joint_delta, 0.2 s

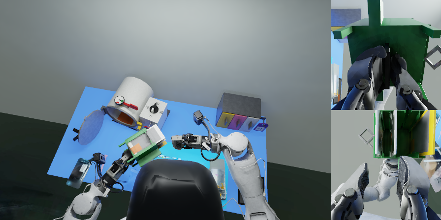R joints -58 -61 71 -102 27 23 65, 407 -21 298, 9 99 -11, 8 -12 -99, 35. L joints 120 -63 -90 -127 -27 -12 -21, 351 159 248, 80 -58 14, -8 12 99, 5. Camera 64 4 1167, 48 2 -87, 5 -100 1

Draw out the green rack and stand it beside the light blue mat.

R456503498477491477487499 L500500500500500501500495
